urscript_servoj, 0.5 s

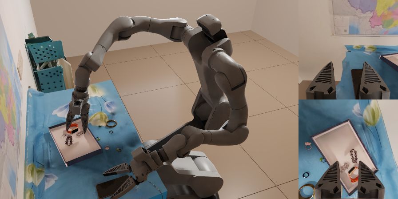R joints 31 -21 -118 -74 63 -54 30, 502 -109 61, 24 5 -97, 92 -33 21, 80. L joints 91 5 -17 -136 -7 48 -12, 423 336 95, 93 0 -38, 0 -100 0, 119. Base. Camera 525 1131 1060, -27 -78 -56, -95 33 0
servoj([0.5463, -0.3710, -2.0675, -1.2929, 1.0970, -0.9360, 0.5163]) # right
rq_move(85) # right
servoj([1.5919, 0.0902, -0.3001, -2.3669, -0.1230, 0.8351, -0.2067]) # left
rq_move(3) # left
set_base([0.000, 0.000, 0.0000])

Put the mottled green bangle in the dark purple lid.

servoj([0.5499, -0.4251, -2.0125, -1.3777, 1.1348, -1.0327, 0.4689]) # right
rq_move(81) # right
set_base([0.000, 0.000, 0.0002])
